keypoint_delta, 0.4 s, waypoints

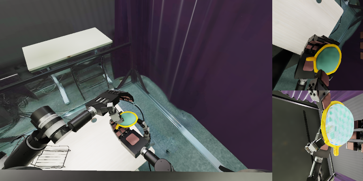R -33 671 374, 13 -14 98, -96 -26 9, 89, tips -35 87 164, 15 186 208, 7 208 180, 2 226 150. L -92 624 374, 96 27 -4, 14 -64 -76, 118, tips -33 -92 163, 55 -218 211, 51 -244 186, 47 -261 153. Base. Camera 997, -1 74 67, 100 1 0

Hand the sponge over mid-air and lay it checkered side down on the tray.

R500500500495499501504501500t499500499i500500500m502500500r499500500 L513496487495517486490522493t500500499i500500500m500500500r500500500 B500500500
